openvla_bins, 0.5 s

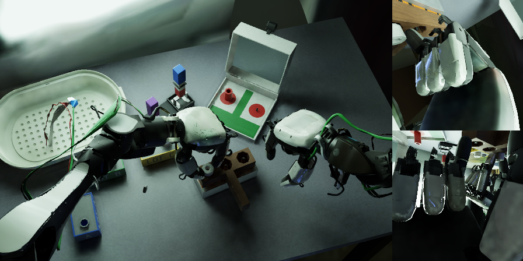R 173 78 1016, -67 60 44, 39 79 -48, 49, tips 41 110 70, 45 36 76, 24 75 5, 38 73 -10, 51 70 -25. L 24 80 1025, 41 85 34, 81 -51 29, 23, tips 35 -92 74, 37 -44 77, 22 -73 12, 37 -72 -1, 51 -71 -14. Camera 1008, 0 -50 -87

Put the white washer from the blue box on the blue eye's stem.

128 128 128 128 128 128 143 128 128 128 128 128 128 128 128 128 128 128 128 128 128 128 128 128 129 129 127 128 94 128 126 129 128 129 128 128 128 128 128 128 128 128 128 128
